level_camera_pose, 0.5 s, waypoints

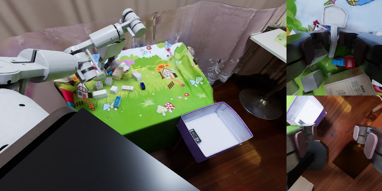R 550 314 23, 14 96 24, 82 3 -57, 101. L -297 680 772, -50 86 8, 59 27 76, 38. Base. Head 34 53. Camera 710, 0 79 61, 100 0 0
R638578256514596524582503443101 L426670443450586508559527576038 B500500500 E500500

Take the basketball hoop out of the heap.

L426670443450586508559527576022
